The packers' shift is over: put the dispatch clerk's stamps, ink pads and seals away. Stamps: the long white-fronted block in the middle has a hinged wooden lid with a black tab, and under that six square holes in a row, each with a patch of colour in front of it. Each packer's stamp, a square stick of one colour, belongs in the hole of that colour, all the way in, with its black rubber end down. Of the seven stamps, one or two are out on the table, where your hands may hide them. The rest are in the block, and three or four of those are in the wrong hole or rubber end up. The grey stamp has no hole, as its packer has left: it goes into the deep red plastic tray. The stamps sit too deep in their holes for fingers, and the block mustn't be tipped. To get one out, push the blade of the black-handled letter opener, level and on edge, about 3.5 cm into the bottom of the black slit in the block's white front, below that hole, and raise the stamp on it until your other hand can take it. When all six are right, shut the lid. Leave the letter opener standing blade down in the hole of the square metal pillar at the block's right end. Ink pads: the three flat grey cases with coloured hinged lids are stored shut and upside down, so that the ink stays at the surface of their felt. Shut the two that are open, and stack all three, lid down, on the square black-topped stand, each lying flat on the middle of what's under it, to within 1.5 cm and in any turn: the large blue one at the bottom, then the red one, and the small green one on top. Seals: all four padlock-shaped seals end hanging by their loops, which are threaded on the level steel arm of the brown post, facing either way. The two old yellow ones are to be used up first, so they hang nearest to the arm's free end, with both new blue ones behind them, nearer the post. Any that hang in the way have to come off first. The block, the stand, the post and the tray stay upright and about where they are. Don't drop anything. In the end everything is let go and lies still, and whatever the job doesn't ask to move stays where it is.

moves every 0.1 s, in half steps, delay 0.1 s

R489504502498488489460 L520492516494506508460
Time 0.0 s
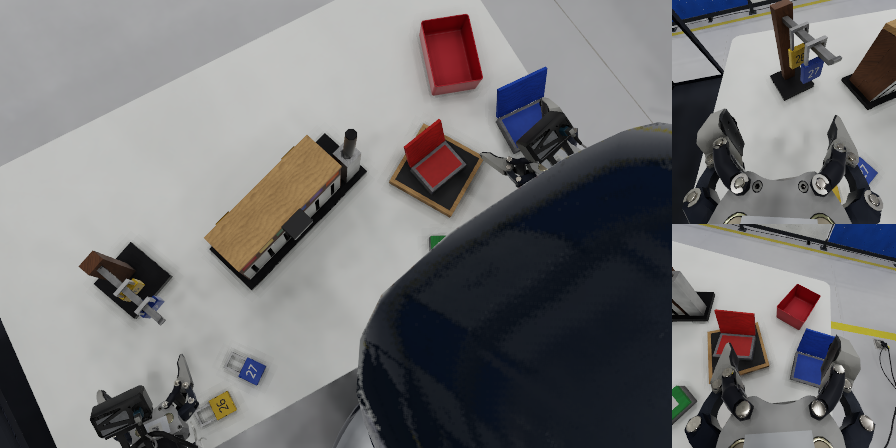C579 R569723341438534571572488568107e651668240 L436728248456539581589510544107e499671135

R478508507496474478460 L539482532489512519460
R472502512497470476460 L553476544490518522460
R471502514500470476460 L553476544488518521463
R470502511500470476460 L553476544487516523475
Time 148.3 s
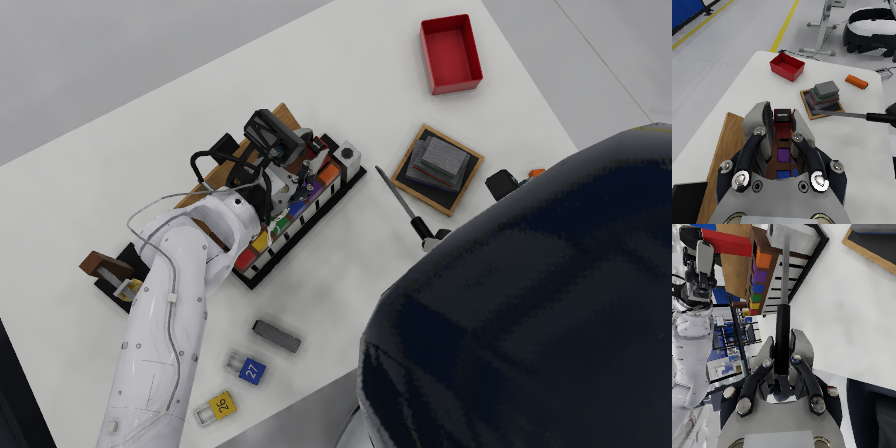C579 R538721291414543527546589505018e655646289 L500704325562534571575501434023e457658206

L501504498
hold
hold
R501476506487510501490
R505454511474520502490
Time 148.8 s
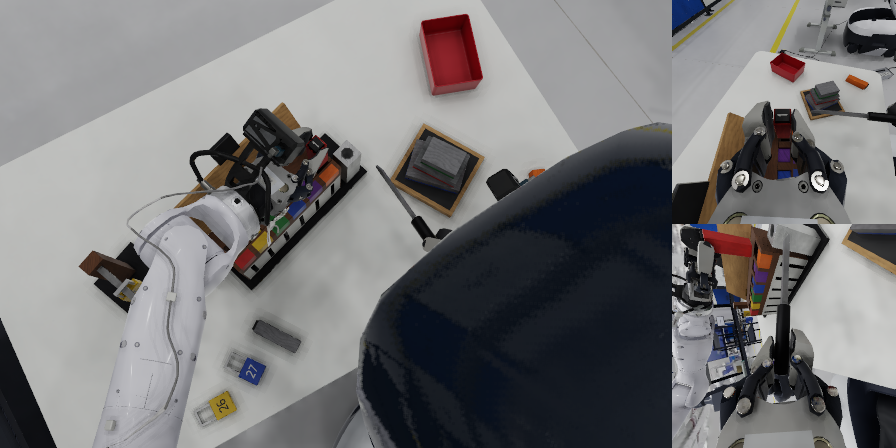C579 R538720291415544528546589502018e655645289 L500704325562534570575501434023e457657207

R501442513472520502490
R500446514470520501490
R495446521472522502490
R491446523473522503490
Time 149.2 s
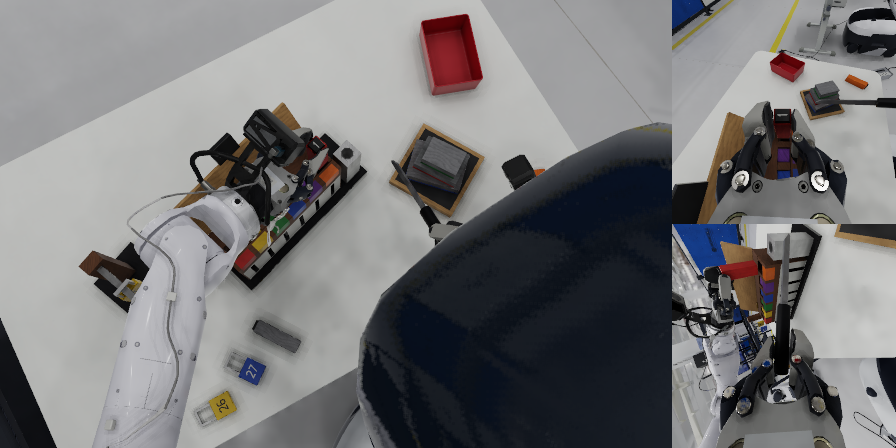C579 R539710294419550531544586474018e658640290 L500704325562534570575501433023e456657207

R485448526473520503490
R481450528473520503490
R477452533473522503490
R473456532472520502490
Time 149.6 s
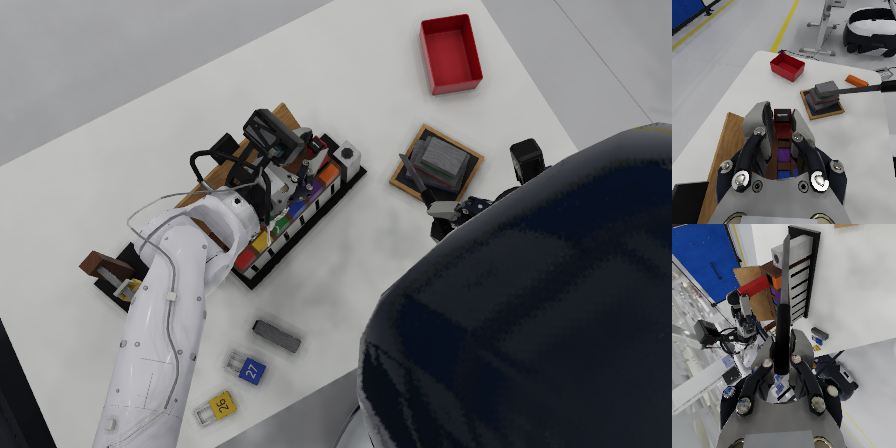C579 R536701299424556532536578449018e657637292 L500704325562534570575501434023e456657207

R467458533473520503490
R465460537473522503490
R462466537472522505490 L510494475496496512490
R460470540473522503490e465544505 L518488449493490524490
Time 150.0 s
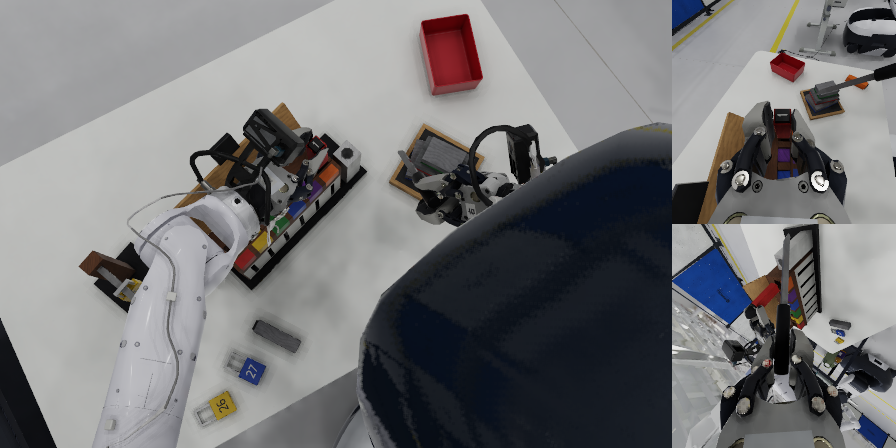C579 R531693305429563531525564428018e653640294 L499704324560536571576503435023e456656205

R460478540473522503490e458550505 L529480433493492527490
R456480540472522505490 L535480432495492525490
R457486541471522504490 L533486431493492527490
R454482541472522505490 L533492428490492529490
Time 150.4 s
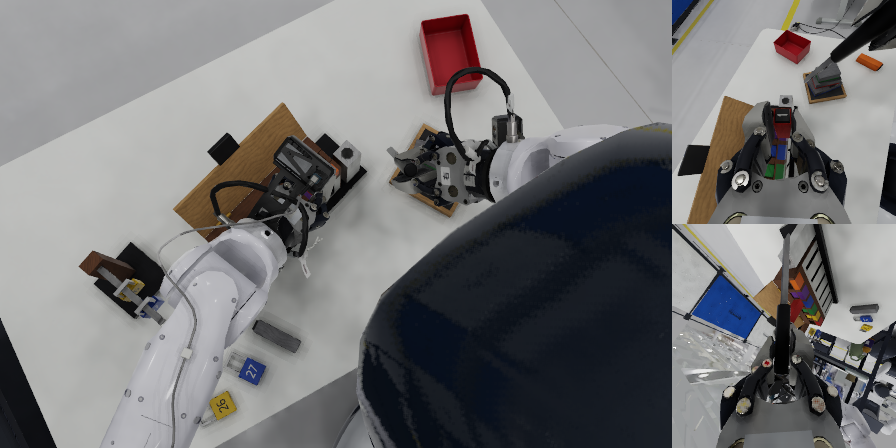C579 R523690312433569528512547412018e645649296 L502702313544551574580515442023e450654194

R454484541471522504490 L528504432487498530490
R454486541471522504490 L527518433485502529490
R455486544472524505490 L517534444482506529490
R454486541471522504490 L515542450477510526490
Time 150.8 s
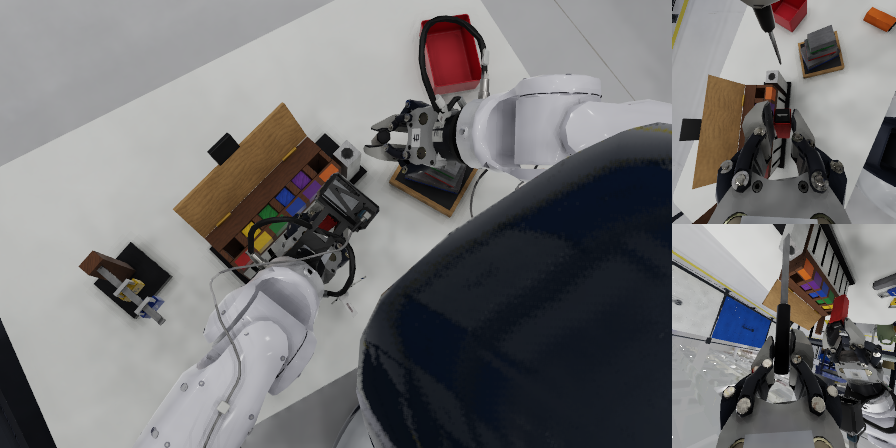C579 R515688320436573523496526404018e633654298 L506705299529567568577526441023e447653190

R454488541471522504490 L512540457473510525490
R453486543471524504490e431520506 L513534460473510525490
R471490524484512501490e456514501 L510534468472508522490e518510537
R485492507 L509540472471508521490e522514542
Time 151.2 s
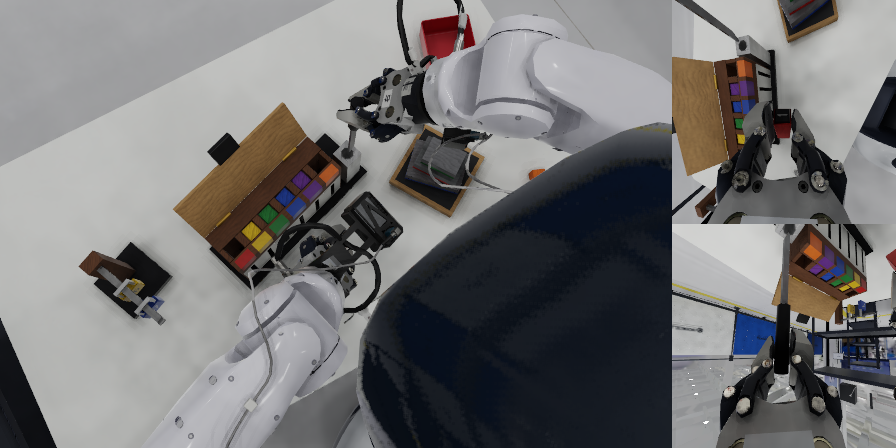C579 R507686328438576518480506402018e622658300 L507714290518584551568527432023e449652196

L504544481469506520490
L500548483468504522490
L495552487470504523490
L496554488470504523490
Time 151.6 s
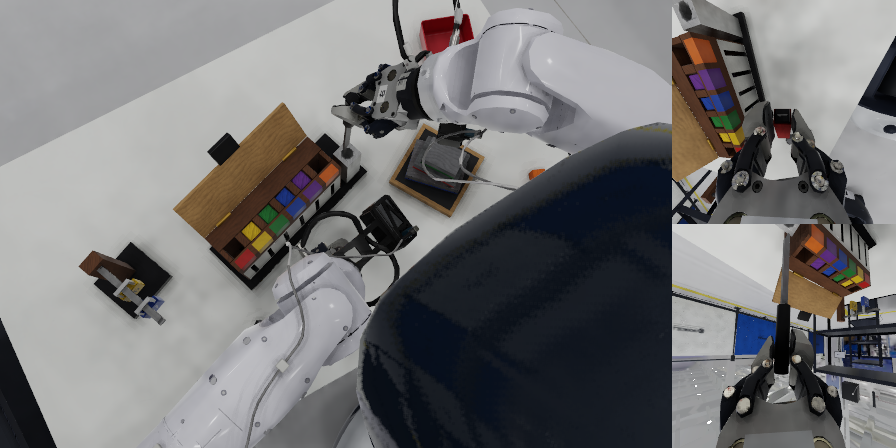C579 R506685329438576517480506402018e620659300 L507724285505595530561520424023e455654206

L494558488470502523490
L494558491470502523490
L491560489468502522490e552488570
L491560492468502522490e559484572
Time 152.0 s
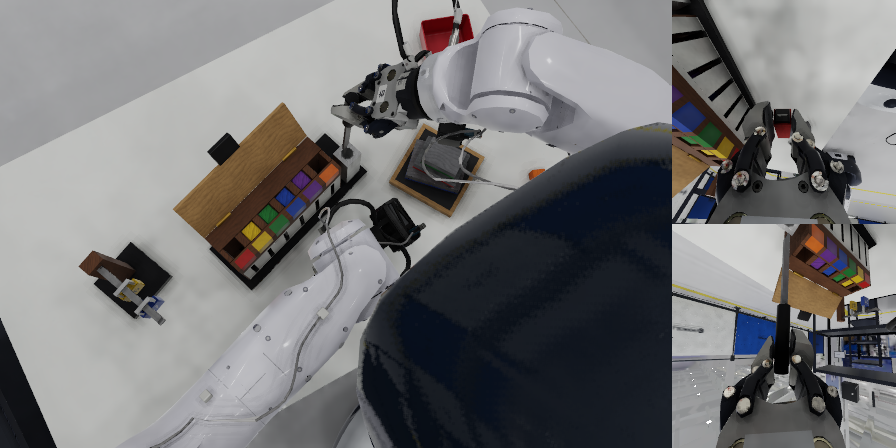C579 R506685329438576517480506402018e620658300 L507736282490599507557511419022e465656218

Re505490506 L483558493469502527490
Re505490506 L487558491467502526490
R503500502 L494558491477502516490
L495552494488500511490e558500528
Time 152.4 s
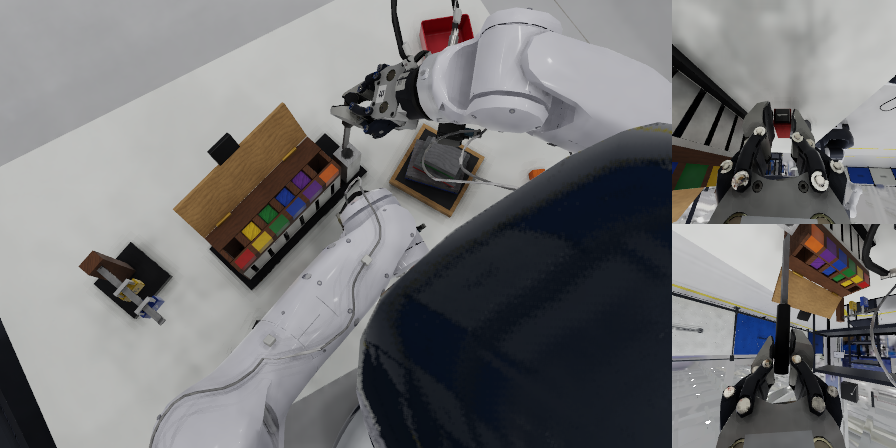C579 R506685329438576517480506402018e620658301 L505747280474596486555502416022e479655230

L493544493492498509490e546496522
L493524500497500505490
L496512499
L499506497499502502519
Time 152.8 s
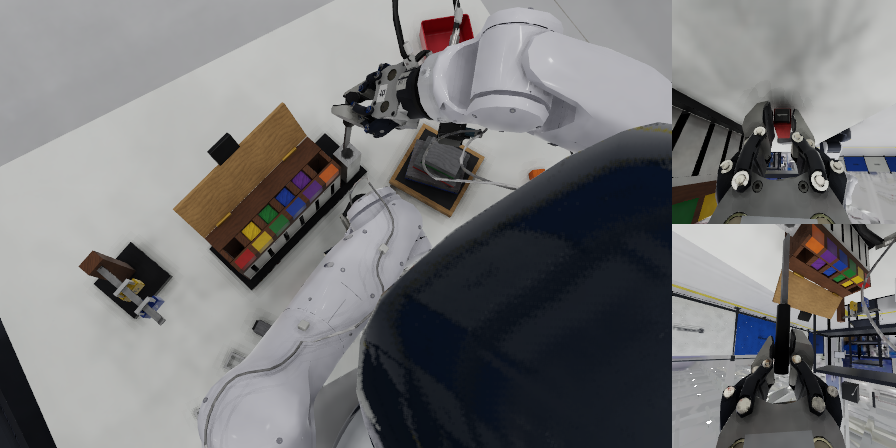C579 R506686329438576517480506402018e621657301 L504755280471594481556501417022e488656234

L501502498500502500519
L501502498500502500516
L501500498500500500507
hold
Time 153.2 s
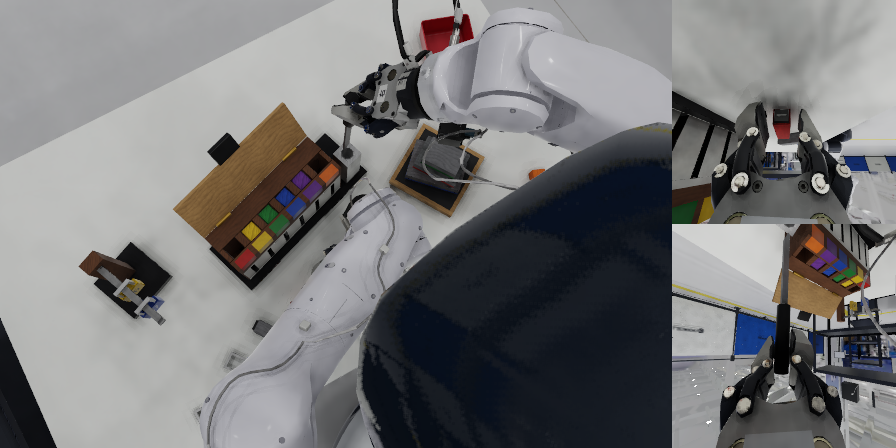C579 R506685329438576517480506402018e621657301 L504755280470594481555501416039e488656234

hold
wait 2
L500490500
L500482500
L501480503e486476513
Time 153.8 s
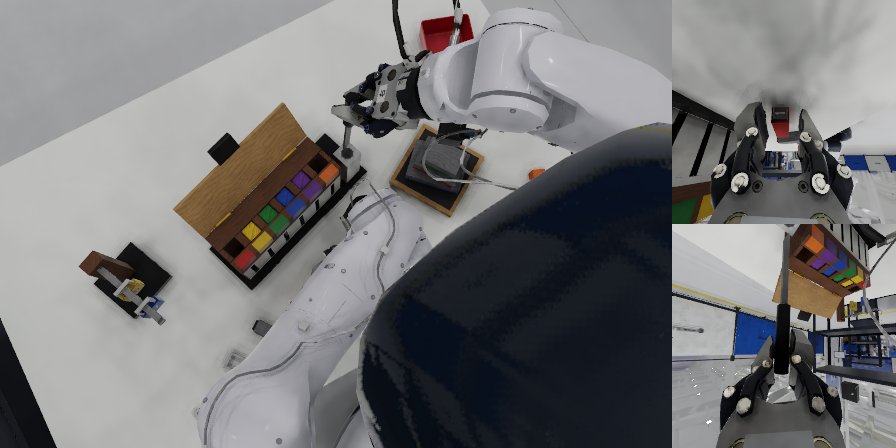C579 R506685329438576517480506402018e621657301 L504753279470593481555501416040e487655234

L501482503e489472516
L492482504
L499484502
L500486500
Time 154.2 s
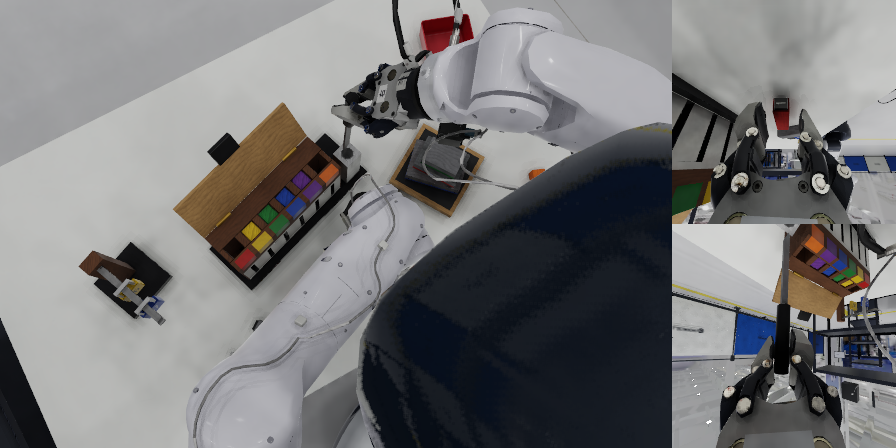C579 R506685329438576517480506402018e621657301 L504750279470594481555501416040e485651236

L499488502e496478512
L501494503e499480512
L495496504
hold
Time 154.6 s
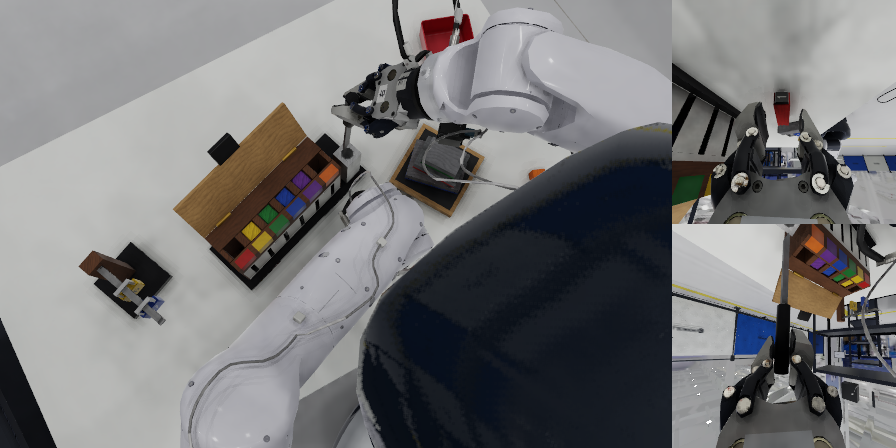C579 R506685329438576517480506402018e621657301 L504749279470594481555501417040e483648237

hold
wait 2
L497474498500508500506
L493450495500514500506
L481456489500526500505
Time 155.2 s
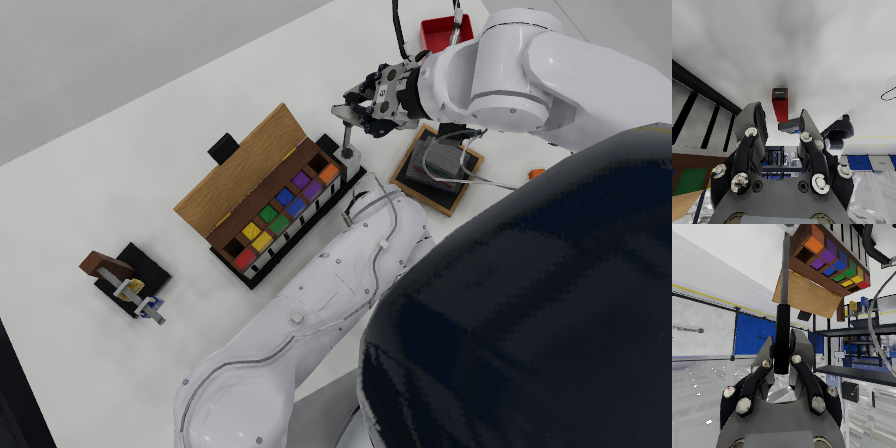C579 R506685329438576517480506402018e621657301 L503744278469593482551500414045e480645237

L476470486500536500500e458446505
R499516497497500501490 L473482479500540500500e462442506
R499532494 L465482481501540503500
R503546495 L467484477501540503500
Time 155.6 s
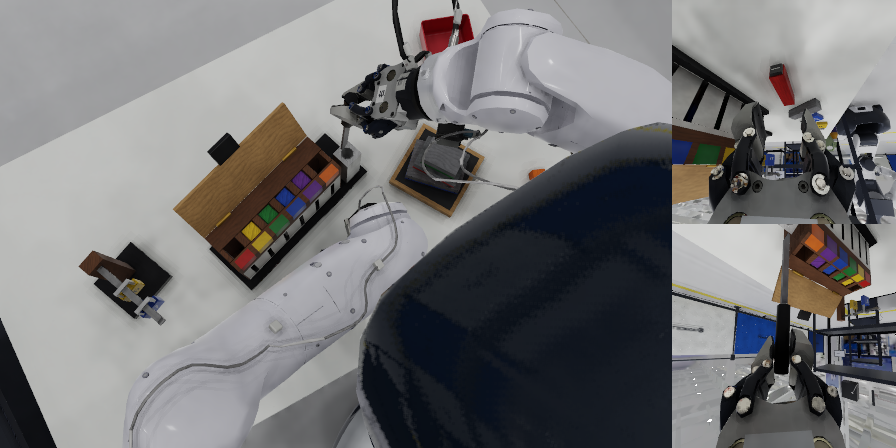C579 R506687329437576517480505402018e621658301 L499739276467594491529501404046e473637237

R502548497 L471484478502540501500
R502554497 L474484477500540500500e468456493
R503562495 L473484476499538502500e471456492
R503566495 L469484478501540503500
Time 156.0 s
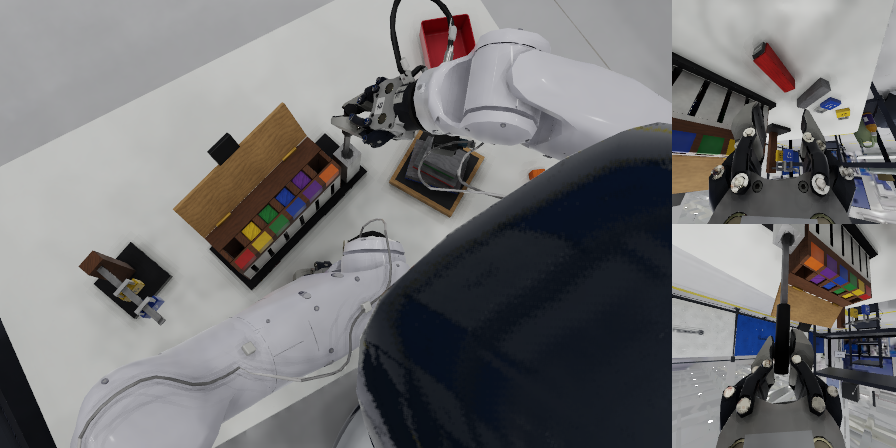C579 R506696328437576517480505402018e622660299 L494736272465594502500502400046e466629235

R502568497 L471486478499540502500
R502566497 L473484476499538502500
R503566495e494524477 L473484476499538502500
R503548495e495520479 L471484475499538502500
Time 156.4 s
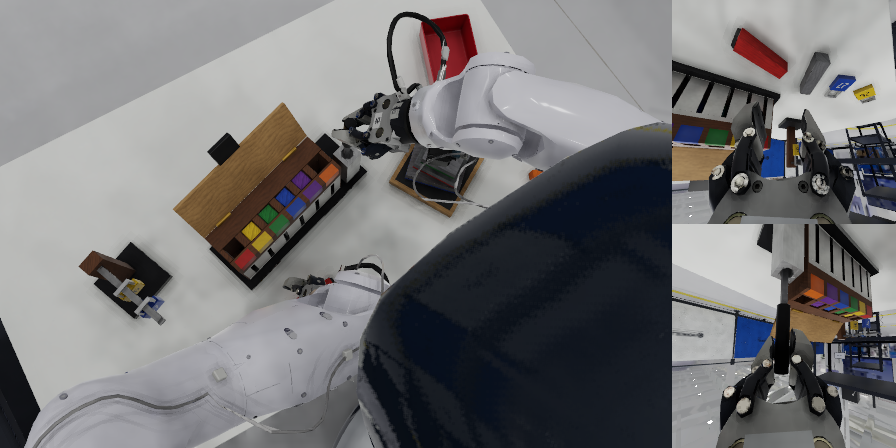C579 R506708328437576517480505402018e622662296 L488733269466593513470502405046e459622232

R503530495 L473484476500538500500
R500510500497500501533 L473484476500538500500
R500504500497500501534 L471486475499538502500
R518480495500500500527 L471486475499536502500
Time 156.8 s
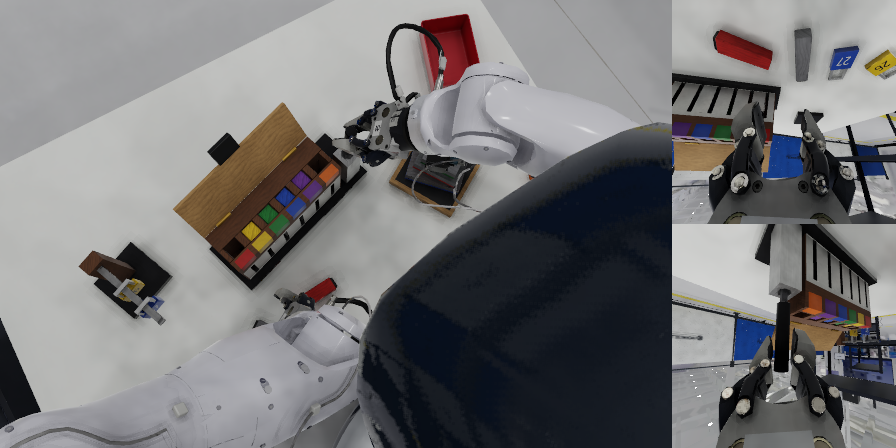C579 R506713328437576516480504402032e622664294 L483730265471593523444503417046e453615226

R538458490500500500509 L471484475499536502500
R531468494 L481490482499522502500
R540486498502488497500 L480490484499522502500
R557492495503478495500 L478488482500534500500e496454488
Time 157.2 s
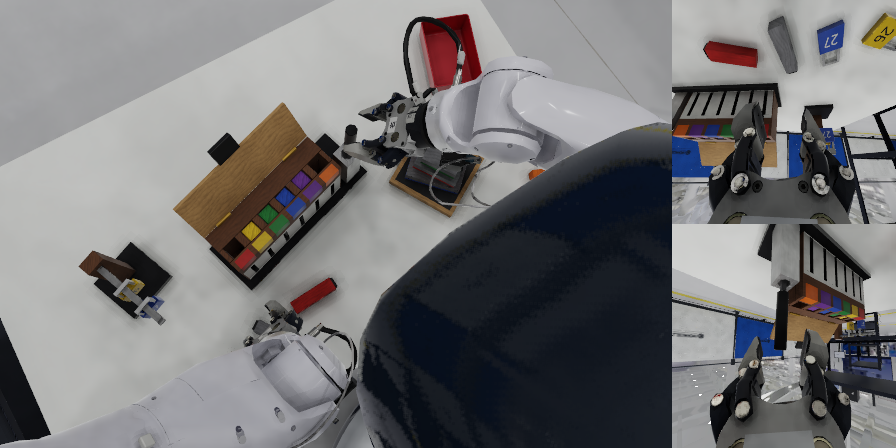C579 R511707326437576515482504402050e628662294 L479727262477593529426503433046e450608221

R565504508505472493500 L470484477499536502500e499446484
R560520508505466493500 L468484476499536504500
R560530512505466493500 L470484477501536503500
R560532512506466492500 L469486474499538502500
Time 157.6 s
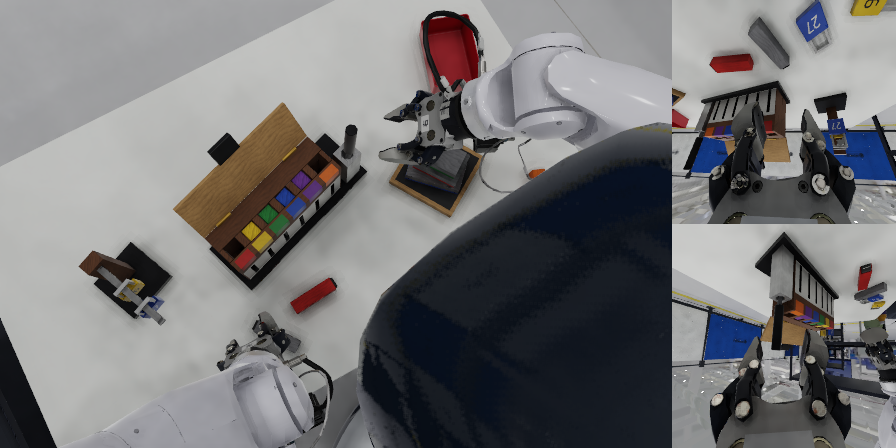C579 R523708326437577502506507400050e635656296 L475724258486593535410503456046e449598218

R557532513506466492500 L468484476499538502500
R557530513506466492500 L467484475501536503500
R557530513506466492500 L468484476501536503500
R555528511505464493500 L468486476498536503500
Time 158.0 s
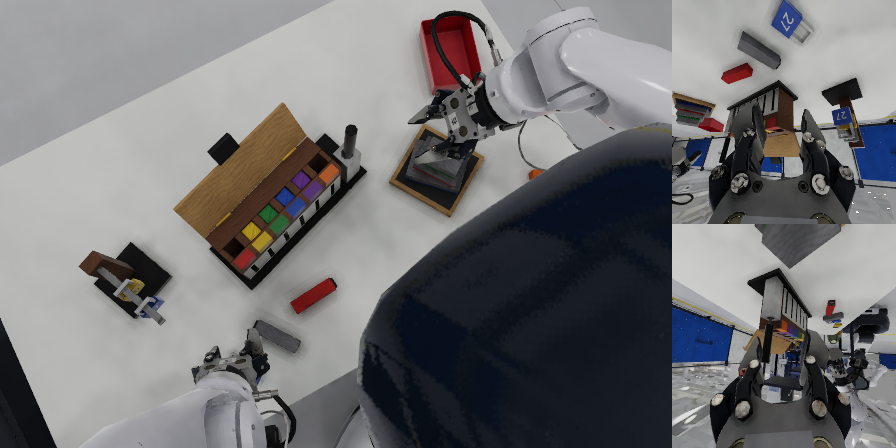C579 R536714327443581487536511407050e638650299 L469720253498592538401503487046e451588216

R555528511503464492500 L469486478499538504500
R555528511504466491500e500414553 L466486479501538503500
R564526520508464491500 L466484479501536503500
R562522523508464491500 L465484481501536503500
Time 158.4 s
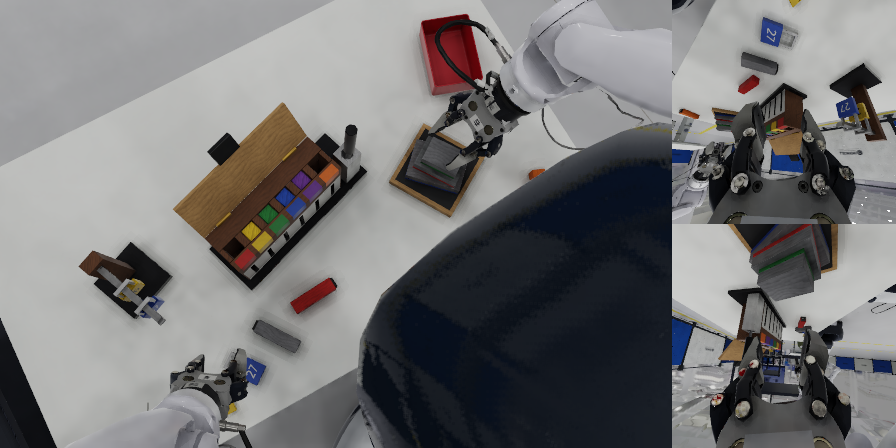C579 R545720327450583475558511419050e638642305 L466718249507592538401503513046e454582215

R561524518507466490500 L466484482501538503500
R555522519508464491500 L464484482501538503500
R553524515507464493500 L466484482501536503500
R551526511505464493500 L465484481502536504500e535492537
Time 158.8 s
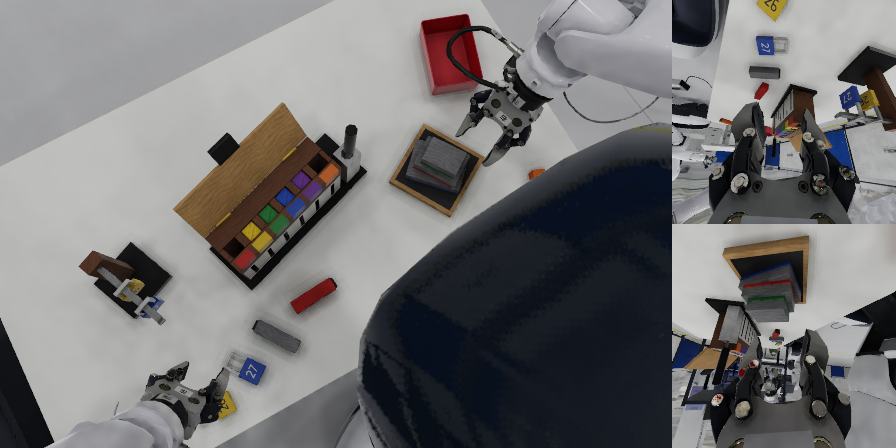C579 R558725329462586467578511439050e634633310 L461715245518592534409502541046e457579216

R554526510505464493500 L466484482501538503500e579510596
R553526512506464492500e473480515 L465488476498540503500
R551526511506466492500e473482515 L465490473498540506500
R553524512507464493500 L466492469497540505500
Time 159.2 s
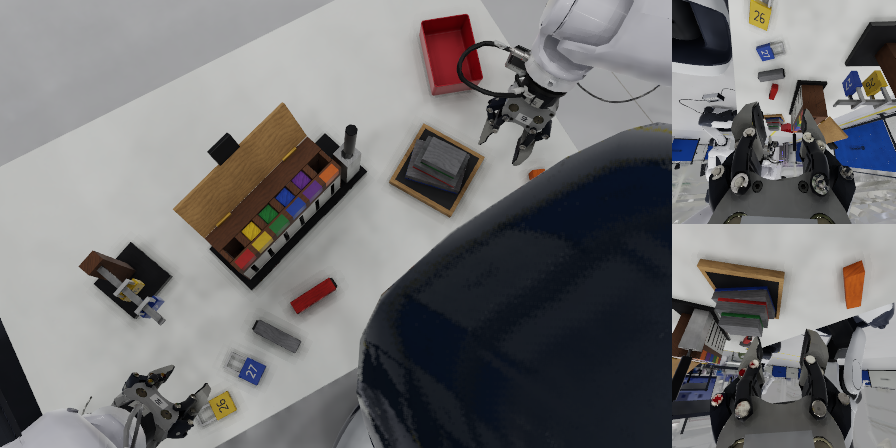C579 R569730331476589461592509463050e629630313 L456711243527591531423501564046e472583232

R554526510506464495500 L466492469497540505500e585608573
R552526509505464493500 L464490471495542507500
R532516507503480495500 L478496480497524505500
R525514505503482495500 L488502492498508503500
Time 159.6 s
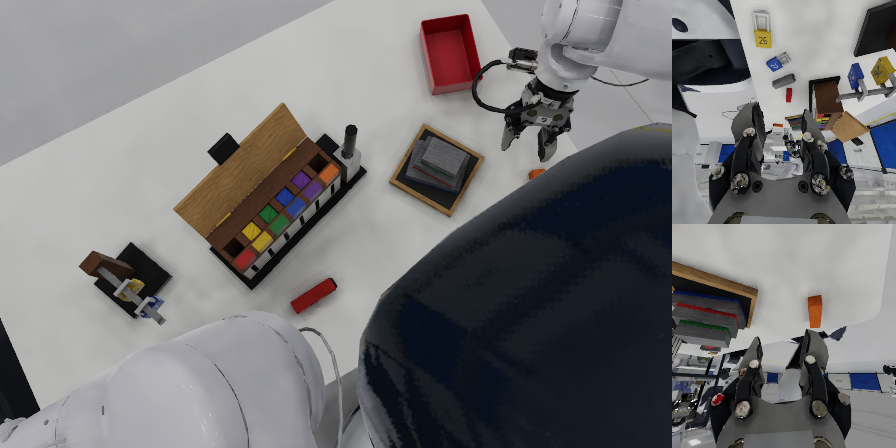C579 R579735332489591460599507487050e626629314 L451708238532592522443500582046e488601247

R532516507503476495500
R533516506503478495500
R518510505502490497500
R515508503501492498500
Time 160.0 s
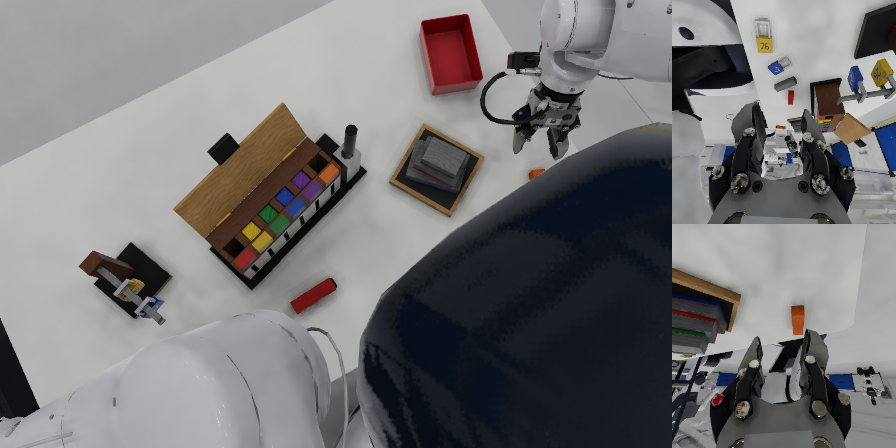C579 R585738333497592461600504501050e624629315 L450708237532592521445500583046e489603247

R515510503501488498500
R518510502502488497500
R515508503502490497500
R513506502501490498500
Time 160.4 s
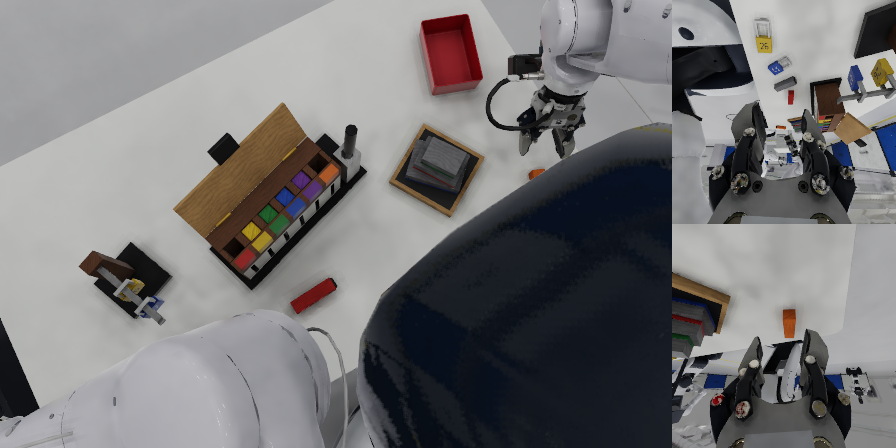C579 R588739334501592462600503509050e623630315 L450708237532592521445500583046e489603247

R511508502501490498500
R514508505502492497500
R511506502
R504502501
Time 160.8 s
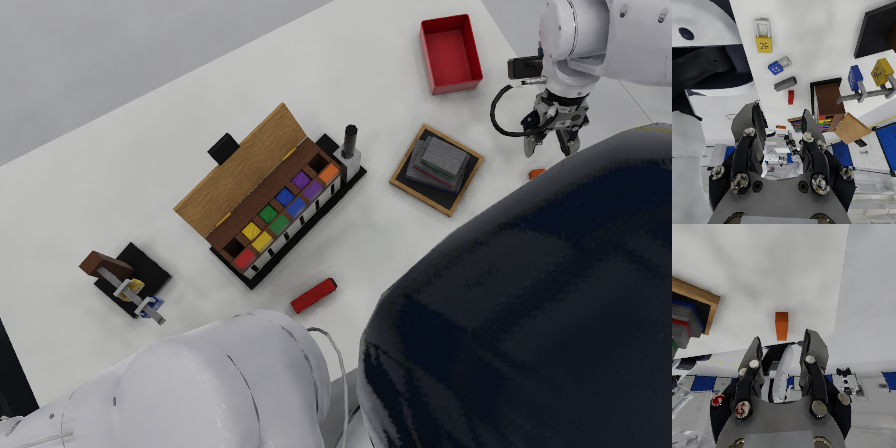C579 R591741334504593462599501515050e623630315 L450708237532592521445500583046e489603247

hold
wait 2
R502518494
R502534487
R502544480
